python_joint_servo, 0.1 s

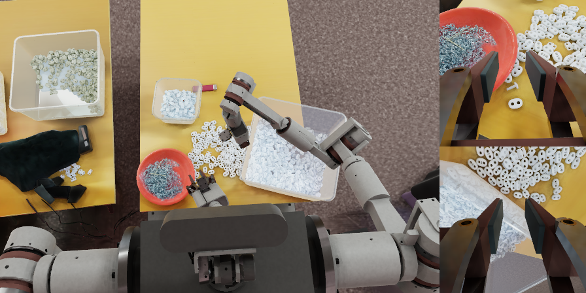R joints 147 -95 -137 -88 37 130 -54, 380 -73 171, 8 -13 -99, 92 39 2, 24. L joints -60 -108 165 -98 79 98 -76, 286 74 84, 64 29 -72, 38 -92 -3, 30. Camera 4 3 1302, 30 -1 -95, -6 -100 -1
right.servo_j([2.567, -1.658, -2.393, -1.533, 0.638, 2.270, -0.941])
right.gripper.move(0.024)
left.servo_j([-1.048, -1.887, 2.874, -1.709, 1.388, 1.713, -1.320])
left.gripper.move(0.030)

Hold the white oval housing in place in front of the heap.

right.servo_j([2.577, -1.672, -2.420, -1.519, 0.641, 2.241, -0.988])
right.gripper.move(0.023)
left.servo_j([-1.017, -1.890, 2.866, -1.657, 1.445, 1.685, -1.380])
left.gripper.move(0.029)
